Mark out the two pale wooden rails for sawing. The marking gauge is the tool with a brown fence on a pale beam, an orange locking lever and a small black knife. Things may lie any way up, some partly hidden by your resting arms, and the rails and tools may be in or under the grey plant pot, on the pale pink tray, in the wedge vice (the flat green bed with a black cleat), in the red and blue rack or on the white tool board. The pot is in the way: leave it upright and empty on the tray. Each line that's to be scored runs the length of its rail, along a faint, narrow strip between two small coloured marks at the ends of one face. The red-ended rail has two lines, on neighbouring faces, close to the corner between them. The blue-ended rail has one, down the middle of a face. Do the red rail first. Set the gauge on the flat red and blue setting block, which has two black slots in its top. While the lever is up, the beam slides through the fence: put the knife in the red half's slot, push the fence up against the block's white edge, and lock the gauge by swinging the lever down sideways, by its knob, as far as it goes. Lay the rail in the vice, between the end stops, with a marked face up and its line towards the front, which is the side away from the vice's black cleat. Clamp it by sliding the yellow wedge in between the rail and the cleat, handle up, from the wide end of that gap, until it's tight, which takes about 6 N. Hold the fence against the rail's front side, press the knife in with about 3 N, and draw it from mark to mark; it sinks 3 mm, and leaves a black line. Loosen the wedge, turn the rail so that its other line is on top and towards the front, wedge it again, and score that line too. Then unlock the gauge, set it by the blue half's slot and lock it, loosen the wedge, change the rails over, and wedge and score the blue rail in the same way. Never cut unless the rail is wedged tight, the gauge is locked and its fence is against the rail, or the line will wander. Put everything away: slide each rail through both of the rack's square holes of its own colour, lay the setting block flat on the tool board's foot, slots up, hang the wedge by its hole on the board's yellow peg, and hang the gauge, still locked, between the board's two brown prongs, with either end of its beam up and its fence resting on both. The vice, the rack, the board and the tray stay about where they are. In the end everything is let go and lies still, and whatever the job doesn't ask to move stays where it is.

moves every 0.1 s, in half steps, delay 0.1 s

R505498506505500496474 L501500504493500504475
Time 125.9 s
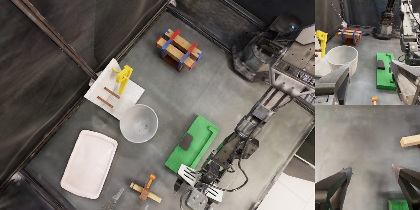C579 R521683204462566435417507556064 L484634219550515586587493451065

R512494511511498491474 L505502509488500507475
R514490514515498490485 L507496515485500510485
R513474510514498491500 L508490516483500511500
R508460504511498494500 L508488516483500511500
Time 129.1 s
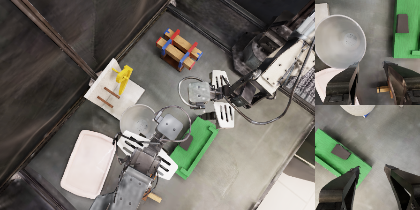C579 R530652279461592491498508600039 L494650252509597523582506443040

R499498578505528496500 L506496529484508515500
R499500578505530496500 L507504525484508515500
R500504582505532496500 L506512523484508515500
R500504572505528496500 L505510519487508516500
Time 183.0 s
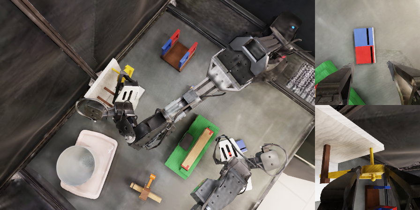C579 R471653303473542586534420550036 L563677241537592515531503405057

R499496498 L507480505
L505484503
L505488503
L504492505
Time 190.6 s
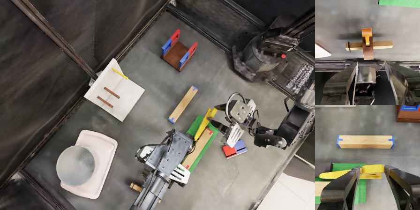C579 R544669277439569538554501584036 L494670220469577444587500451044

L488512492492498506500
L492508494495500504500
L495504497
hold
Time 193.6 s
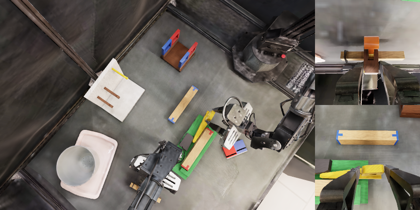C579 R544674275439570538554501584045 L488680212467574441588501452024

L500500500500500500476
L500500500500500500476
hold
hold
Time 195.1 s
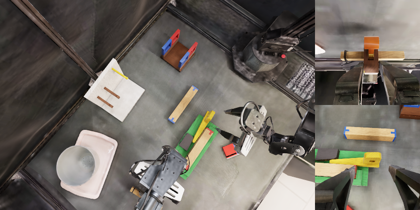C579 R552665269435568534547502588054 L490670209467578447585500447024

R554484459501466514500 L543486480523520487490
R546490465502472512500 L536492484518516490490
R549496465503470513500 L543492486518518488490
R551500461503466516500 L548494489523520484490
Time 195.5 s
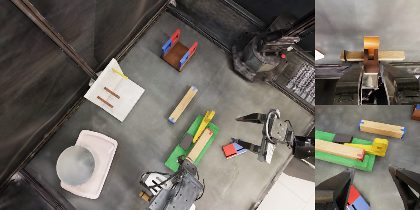C579 R560662262426564521531505595054 L497667205468586460578500438024

R544504472503474513500 L536494494518514488490
R547510469504470512500 L543494493517516486490
R546514465505466516500 L552496497520518484490
R554520453505460519500 L564496499526524478490
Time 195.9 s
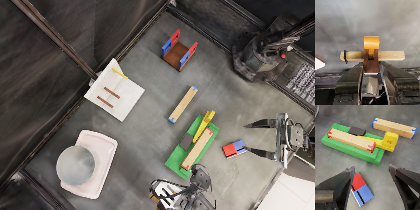C579 R567661255419558508514506599054 L504666203472592473571501430024

R558522450505456519500 L573496497527528476490
R546526452505456519482 L573496505524528473490
R536528452505456519482 L572500509521528472490
R515532455506454521489 L573500513523526471490
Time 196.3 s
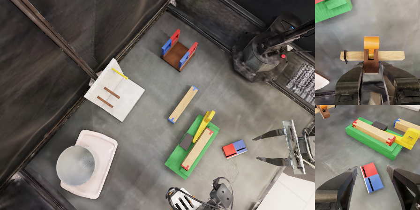C579 R576663246414549487488505599042 L516665203484598491559502419024

R497536458506454521500 L574502515522526469490
R492528478504470515500 L575504516519526469490
R495518494504486507500 L575506519519526469490
R498514504 L573510520517526468490
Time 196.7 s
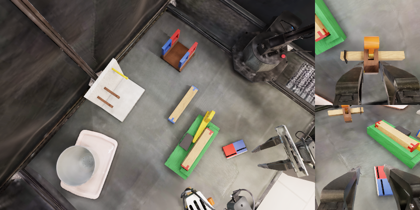C579 R577667239415542468466502594037 L528665204502600504545503411024

R497512505 L573510520516528466490
R496512508 L573512523513526466490
R498510507 L571514524512526464490
R498508507 L567520528509524464490
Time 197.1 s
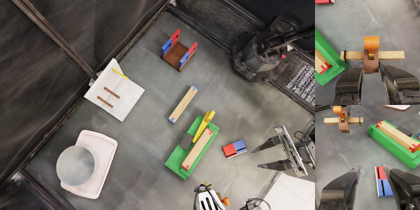C579 R576667239415541468465501594037 L541666207523597511529504404024

R501506504 L564526531506522464490
R500504503 L556534537505520465490
L553536539502518465490
L553542539500514462490
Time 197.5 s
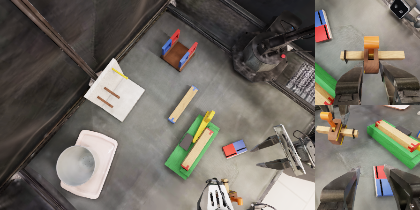C579 R576668239415541468465500594037 L552669210546589509510505401024

L551546541500508459490
L541550541496498464490
L529550538496490473490
L519546533494488479490
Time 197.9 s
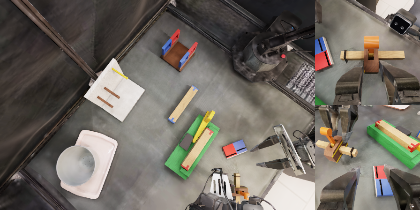C579 R576668239415541468465500594037 L561675214566575504500506400024

L514540527493490485490
L510536525493492488490
L506532523494492492490
L502526519495494494490
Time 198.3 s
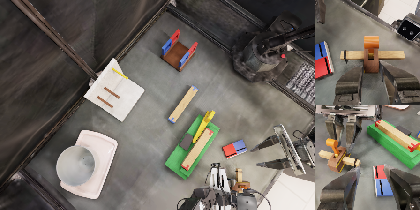C579 R576668239415541468465500594037 L564680217573568504502505400024

L500524516496494498490
L497526513497496500490
L495526512
L495524512
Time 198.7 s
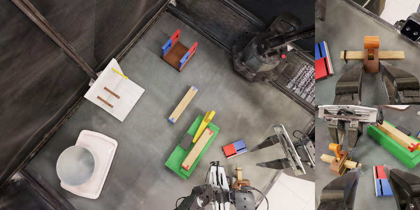C579 R576668239415541468465500594037 L565682217574567504502504400024

L493522511496494501490
L493522511
L492520512
L493518511
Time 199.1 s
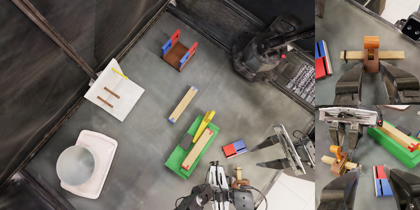C579 R576668239415541468465500594037 L565683217575566505503503400024

L493516514
L493516511
L493514511498498501516
L493514511498498501516
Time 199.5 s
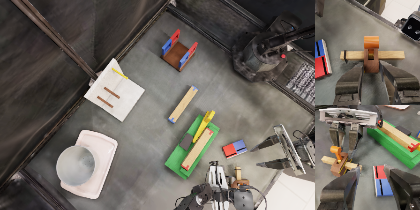C579 R576668239415541468465500594037 L565684217575566505503503400025

L495510509498498501514
L498506504
hold
hold
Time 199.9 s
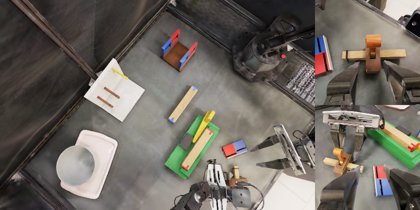C579 R576668239415541468465500594037 L564686219574567505504503400039

hold
L501498502499500508500
L501498502500502516500
L503496503504504520500
L504494502505506522500
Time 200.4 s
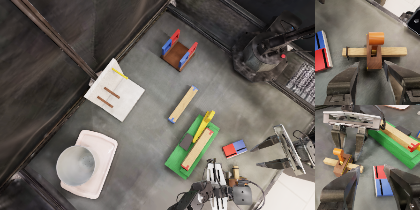C579 R576668239415541468465500594037 L563687219570572504506500400039

L507494496506508523500
L507494496506510523500
L509496495506510523500
L508496494506508523500
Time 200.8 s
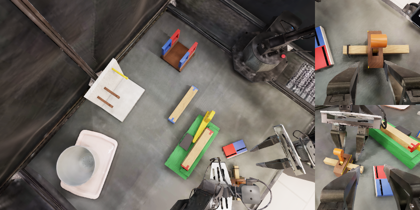C579 R576668239415541468465500594037 L562687219558581503504500400039

L507494496505508522500
L507496496505508522500
L509494498506506513500
L512492498504504505500
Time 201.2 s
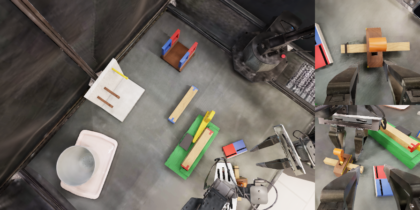C579 R576668239415541468465500594037 L562687219546589502501501400039

L513490497
L512492498
L512492498
L512492498
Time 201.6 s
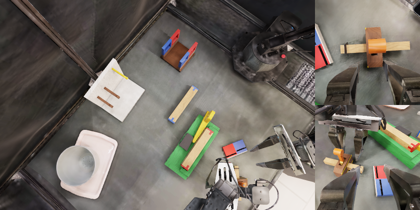C579 R576668239415541468465500594037 L562687219544590502500502400039

L510494497
L507494499
L503496500
hold
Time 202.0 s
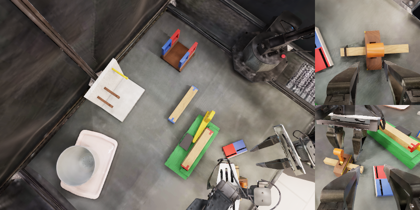C579 R576668239415541468465500594037 L563687219545589502500503400039

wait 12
L502500496
L505500496
L508500494
L508500491500498500500
L507498496
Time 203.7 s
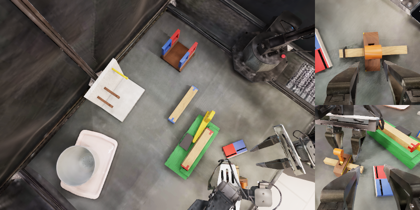C579 R576668239415541468465500594037 L564687218545589502500502400039

L504500499
hold
hold
L501500502500500500461
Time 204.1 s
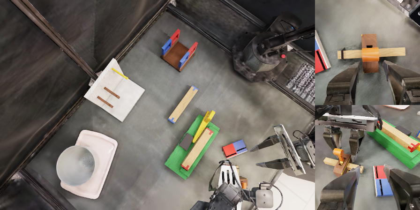C579 R576668239415541468465500594037 L564687218545589503501503400039

L501498502502500499461
L501500502500500500474
L501500502500500500477
L500502500500500500477
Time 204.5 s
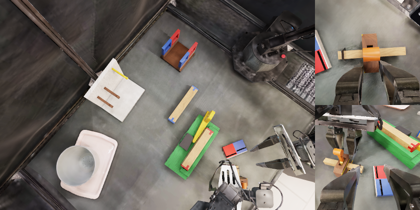C579 R576668239415541468465500594037 L564687218545589503501503400024

L501498502500500500477
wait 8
L498478504500494500490
L499452508499488498490
L505452525500480497490
L508462535503476497490
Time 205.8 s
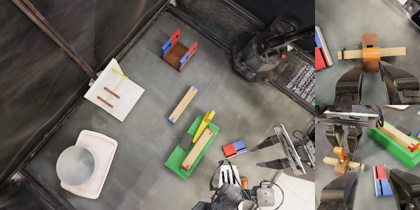C579 R576668239415541468465500594037 L564684219544590504506501400024

L507476541503476497490
L504486527503484497490
L501498523502488499490
L502506522502488499490
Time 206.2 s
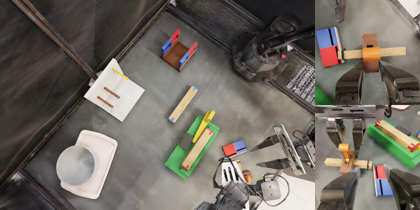C579 R576668239415541468465500594037 L565680223544589510519502402024

L502510522502486499490
L501514523502486499490
L499512521503488500490
L499512521501488502490
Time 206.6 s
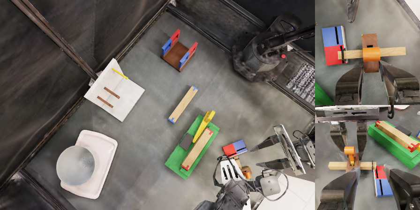C579 R576668239415541468465500594037 L566681226544589514527502404024

L501510517501490502490
L502508512
L498506507
L498504507
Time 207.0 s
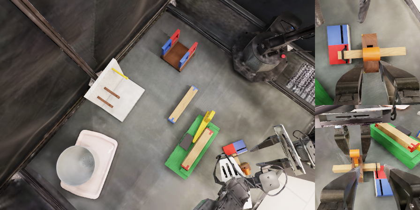C579 R576668239415541468465500594037 L566682228542589517532503405024

L499504506
L500504503
hold
hold
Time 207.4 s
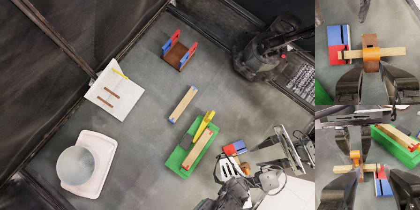C579 R576668239415541468465500594037 L566683228542589517532503405024

hold
L498504504
L498508504
L498506504
L497504503
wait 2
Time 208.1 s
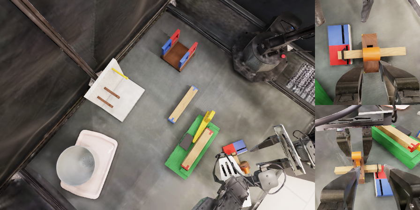C579 R576668239415541468465500594037 L566684229542589517532503405024

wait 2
L496504498
L495508497
L493512495
L489516493
L489520493
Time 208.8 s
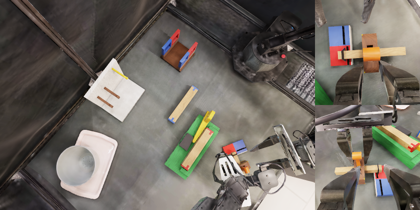C579 R576668239415541468465500594037 L566684229543588518532503405024

L492522494
L493524495
L493524495
L492518494
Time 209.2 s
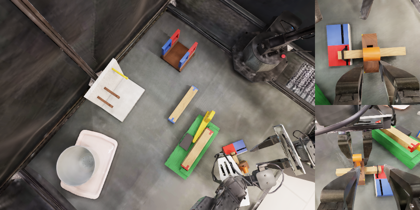C579 R576668239415541468465500594037 L566686229543588518533503405024

L491514495
L492510494
L492508494
L492510494
L493508495
L493508495
L493508495
L492508496
L492508496
L493508495
L491504508497500503490
L488504520
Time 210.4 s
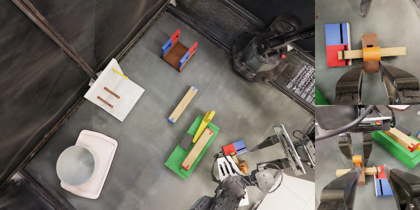C579 R576668239415541468465500594037 L566687229543588518532503405024

R482506494502500499500 L486502530
R470512491502500496500 L487500534
R463514489503500495500 L485498535
R470512491 L488498530
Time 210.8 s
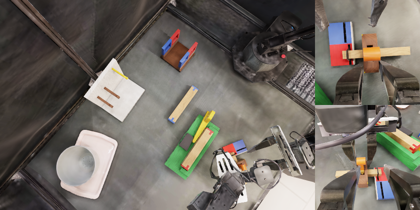C579 R573670239415543468465501594037 L565687231543589516531502405024

R478512489 L491500523
R484510490 L495500517
R485508491 L497500515
R485508491 L497498515
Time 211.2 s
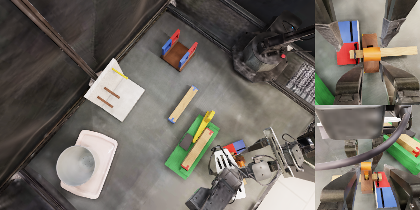C579 R569672237416544469465500594037 L564687233542589516532502405024

R484506493 L495500517
R479508494 L495498519
R481506495 L494498518
R491504495 L496500514
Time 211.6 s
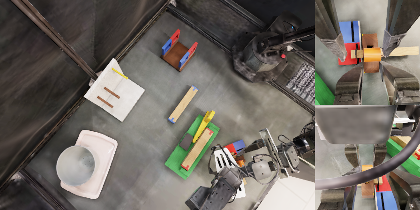C579 R566673237416544469465499594036 L563687234542589516532502405024

R498500494 L497500513
R501498494 L497500513
R501498494 L497498513
R501498494 L498498510
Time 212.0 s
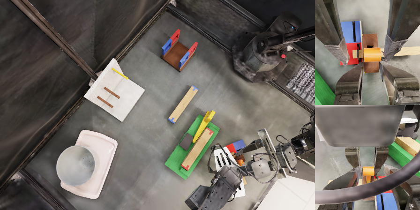C579 R566673237416544469465499594036 L563687235542589516532502405024

R501498494 L498498507
R501498494 L498500504
hold
hold
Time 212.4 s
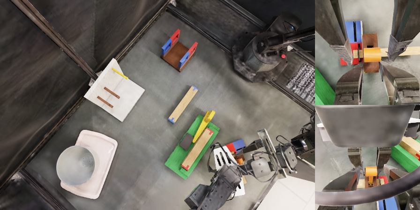C579 R566673236416544469465499594036 L563687235542589516532502405024

hold
hold
hold
R501502502500500500464
R500500500500498500464
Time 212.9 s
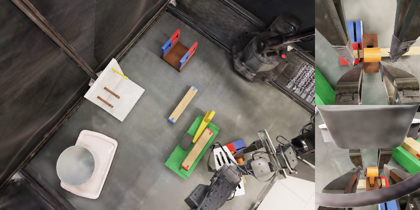C579 R566673236416544469465499594029 L563687236542589516532502405024

R498502501503500500478
R500500500500498500484
R500500500500498500484
R500500500501500502484
R512502505503498500490
R526506510
R535512515
